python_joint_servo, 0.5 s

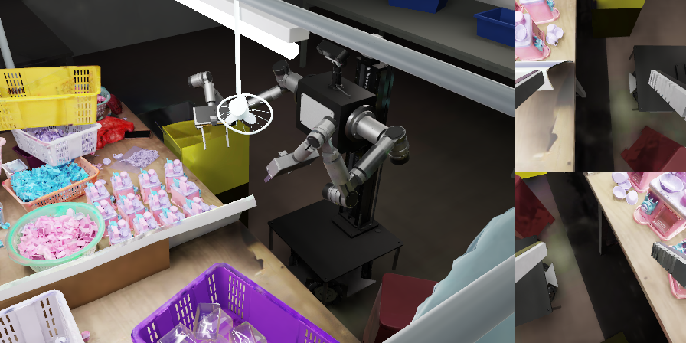R joints 155 -72 -89 -84 65 123 -36, 532 -222 166, 23 63 -74, 94 -34 0, 92. L joints -158 -79 102 -94 -80 126 25, 518 237 275, 0 -62 -79, -100 0 0, 92. Torso joints 444. Base. Camera 1335 1426 1278, -43 -70 -56, -85 52 0
right.servo_j([2.704, -1.256, -1.560, -1.472, 1.132, 2.155, -0.620])
right.gripper.move(0.092)
left.servo_j([-2.749, -1.379, 1.779, -1.633, -1.397, 2.194, 0.444])
left.gripper.move(0.092)
torso.move(0.444)
base.move(0.000, 0.000, 0.000)

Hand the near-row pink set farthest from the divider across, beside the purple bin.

base.move(0.023, -0.008, 0.000)
